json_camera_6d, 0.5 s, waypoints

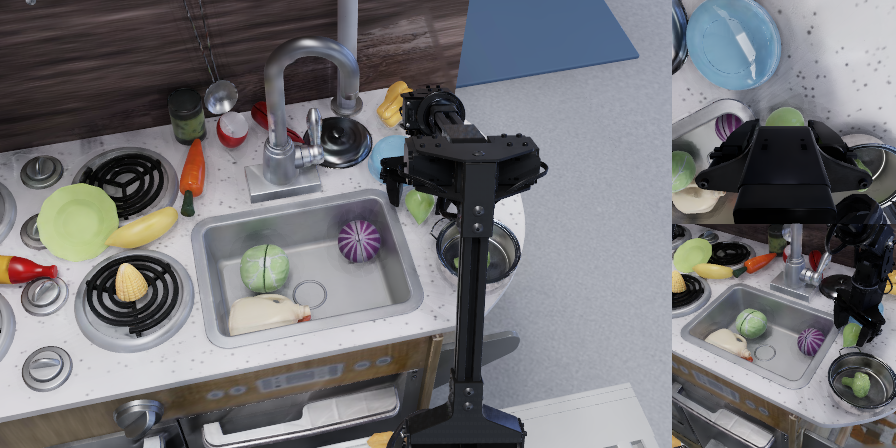R 103 -33 1058, 0 61 79, 97 19 -15, 45. Camera 862, 0 -60 -80
{"arm": {"position": [0.103, -0.033, 1.058], "rotation": [0.244, -0.768, 0.592, 0.970, 0.194, -0.148], "gripper": 0.045}}

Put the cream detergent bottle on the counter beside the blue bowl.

{"arm": {"position": [0.069, -0.036, 1.017], "rotation": [0.503, -0.655, 0.565, 0.865, 0.376, -0.333], "gripper": 0.034}}
